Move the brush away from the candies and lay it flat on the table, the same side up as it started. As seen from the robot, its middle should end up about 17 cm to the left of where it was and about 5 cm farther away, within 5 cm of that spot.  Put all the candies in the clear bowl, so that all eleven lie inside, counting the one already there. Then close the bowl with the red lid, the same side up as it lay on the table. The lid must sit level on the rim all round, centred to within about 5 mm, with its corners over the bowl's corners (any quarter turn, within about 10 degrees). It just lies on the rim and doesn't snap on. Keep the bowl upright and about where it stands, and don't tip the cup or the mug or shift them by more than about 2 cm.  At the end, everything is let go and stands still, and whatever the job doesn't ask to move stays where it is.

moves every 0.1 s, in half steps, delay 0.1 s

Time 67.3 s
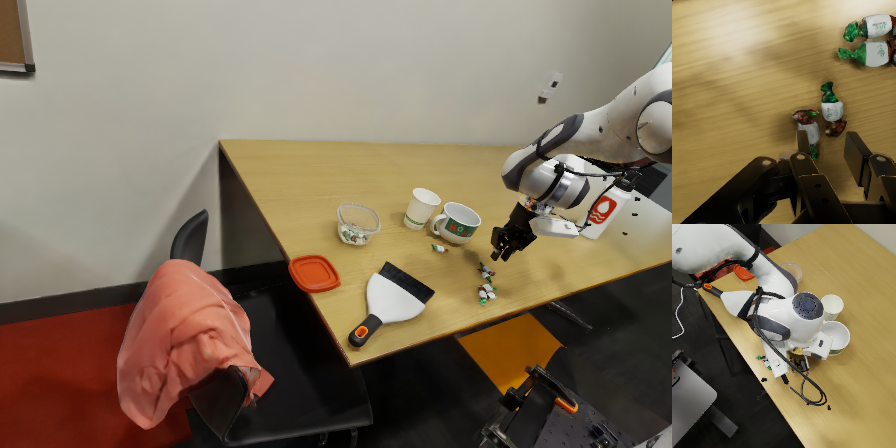C534 R665650474499600495403498474032e643513385

R507506539508494499500
R507506539508494499500
R506508534506494499500
R506508525504496499500
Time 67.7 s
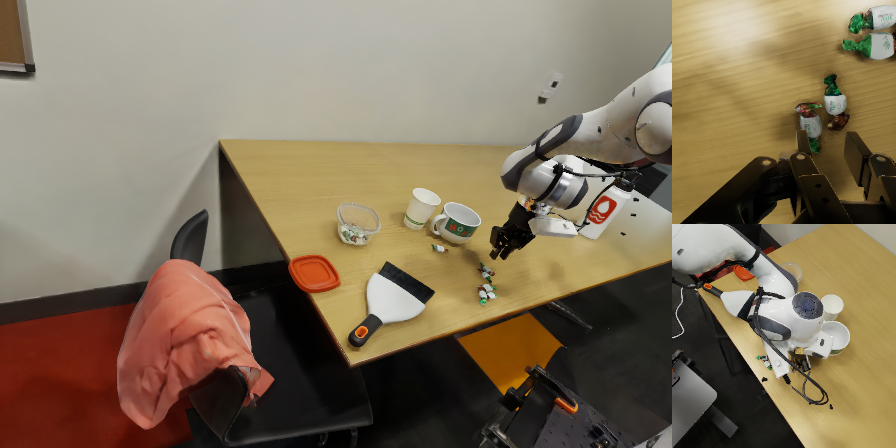C534 R665650477500600498404499473032e643514385

R505508515
R501506508
R498502502
hold
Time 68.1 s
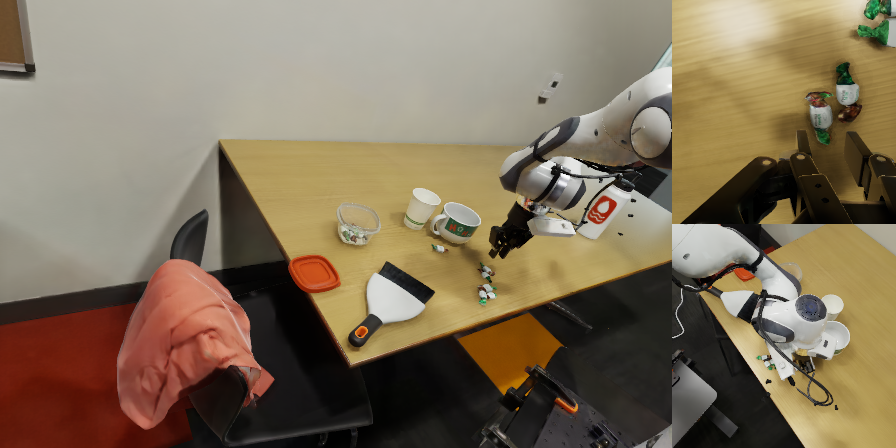C534 R666652479500600499404500471032e644516387

R498496498
R500496498
R499496496
R499496496
R499496496
R499496496
R499496496
R499496496
R499512496500492500500
R497528496500482500500
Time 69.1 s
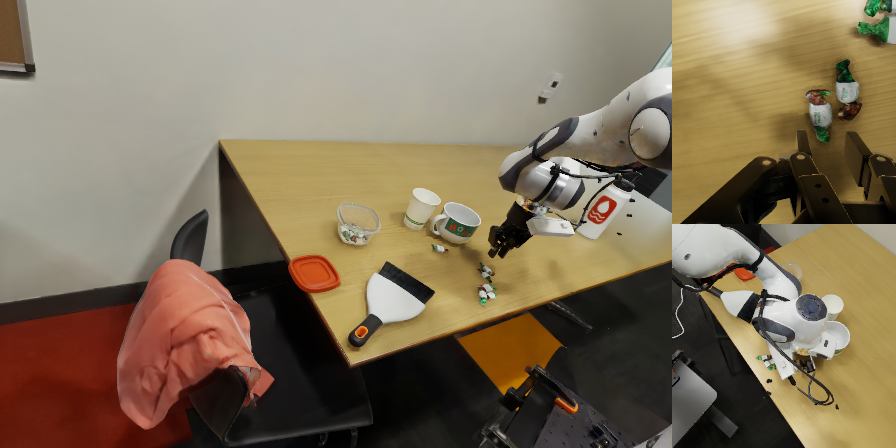C534 R666652480500600499404500471032e643516387

R497544496500482500500
R499558496500486500500
R504560499502492498500
R507556503
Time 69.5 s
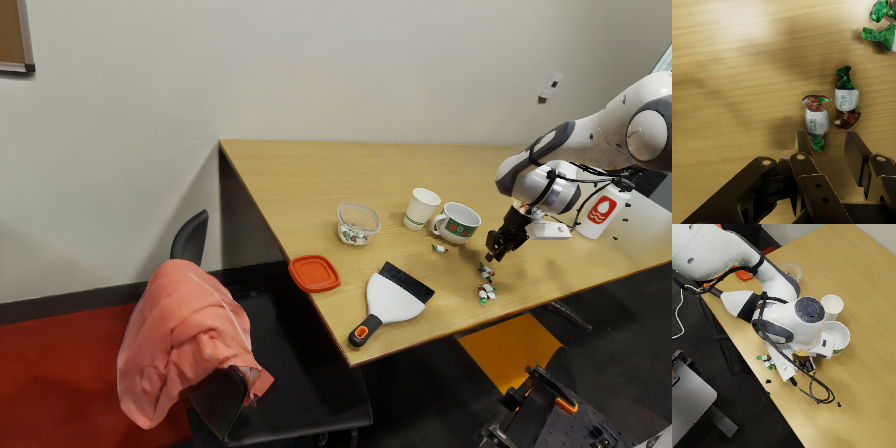C534 R665658478500600498407499464032e643519388

R505548507
R502540510
R502530512
R502522512
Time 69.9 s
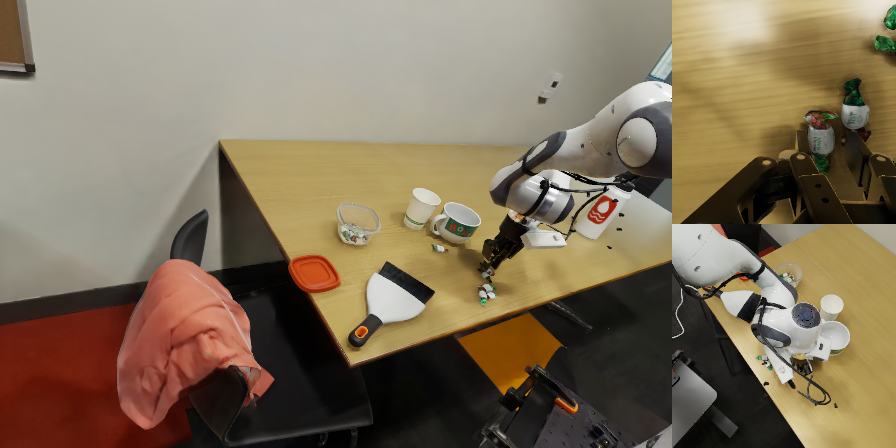C534 R665662478501600499407500464032e643521390

R502516512
R502512512
R502510512500498502495
R502510510500498502495
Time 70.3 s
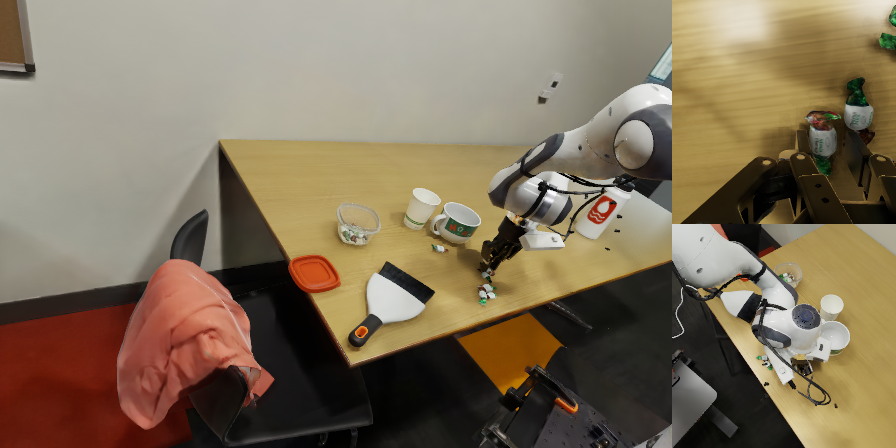C534 R665663478500600499407500463031e643522390

R503508506500500500494
R500504502
R498500500500500500495
hold
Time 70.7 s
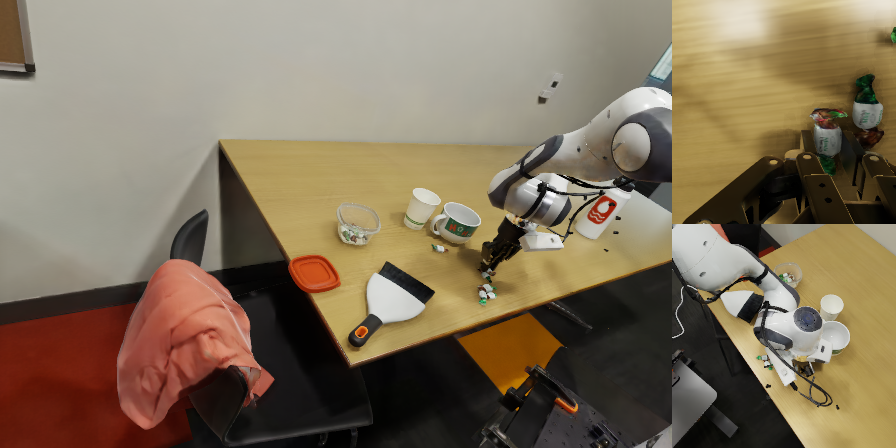C534 R666664479500600499407500463025e644523391

R498496498500500500475
R500496498500500500478
R500496498500500500480
R500496498500500500481
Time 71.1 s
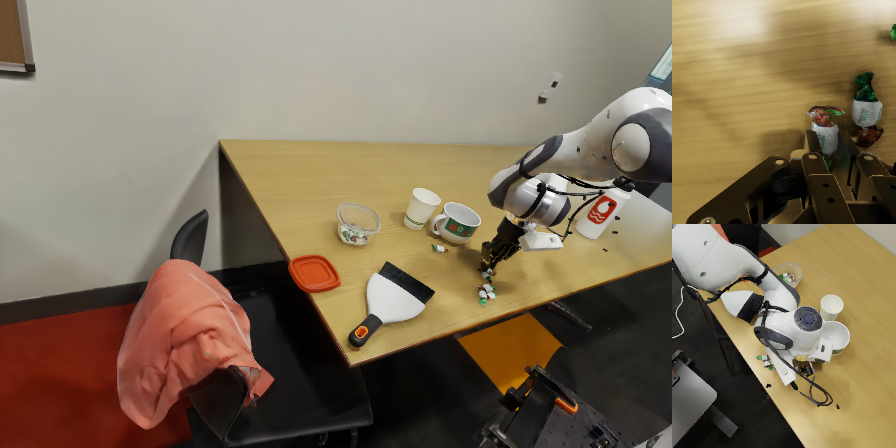C534 R666664480500600499407500463019e644523391

R499492496500500500481
R499490496500500500481
R499490496
R499490496
R499490496
R499490496
R501490496
R501492496
R501494494
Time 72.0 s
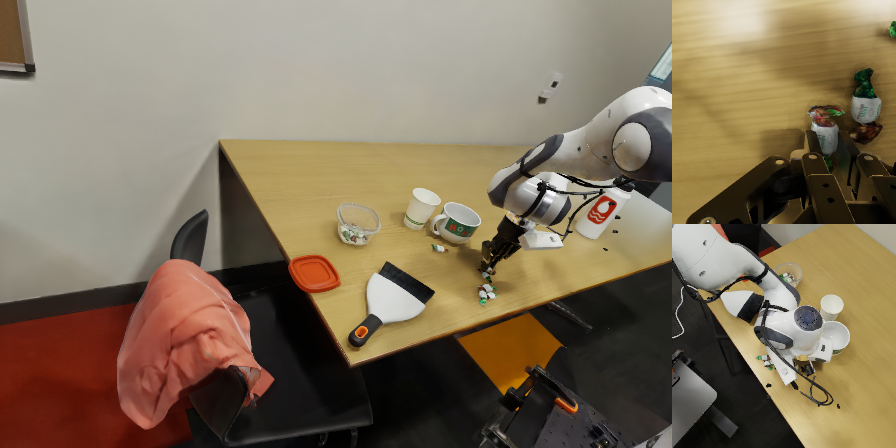C534 R665663480500600500407500463019e644523391

R503498491
R503500491
R503500493
R501500496
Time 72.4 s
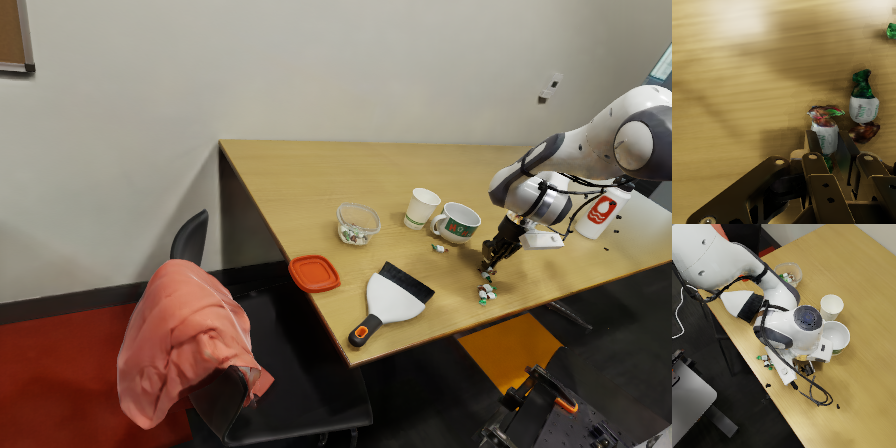C534 R666663479500600499407500463019e644523391

hold
hold
hold
hold
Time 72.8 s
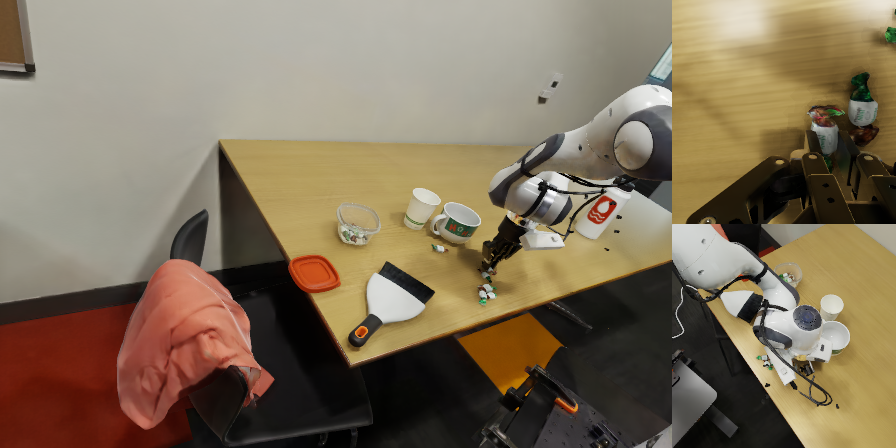C534 R666663479500600499407500463019e644522390

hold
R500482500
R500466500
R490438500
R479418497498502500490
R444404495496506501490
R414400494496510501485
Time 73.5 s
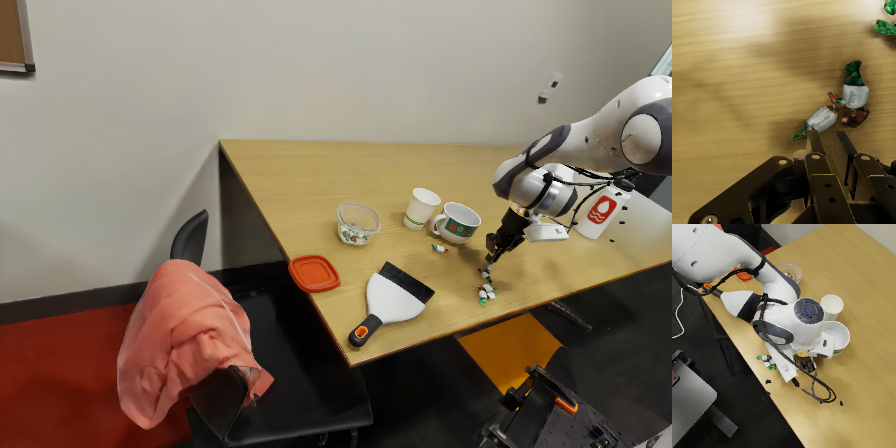C534 R664653481500600500407500462006e642517387

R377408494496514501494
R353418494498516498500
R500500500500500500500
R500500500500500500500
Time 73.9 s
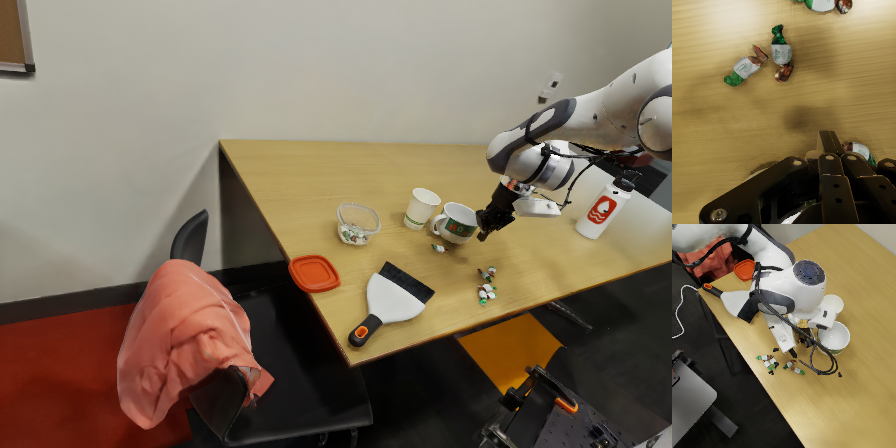C534 R644640481498600501406499465000e638511381

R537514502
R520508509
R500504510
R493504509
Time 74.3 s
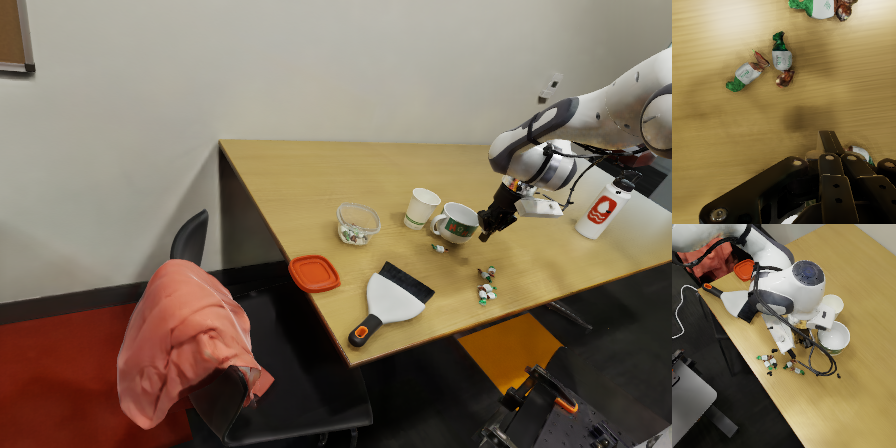C534 R650641480499600499406499466000e639510381

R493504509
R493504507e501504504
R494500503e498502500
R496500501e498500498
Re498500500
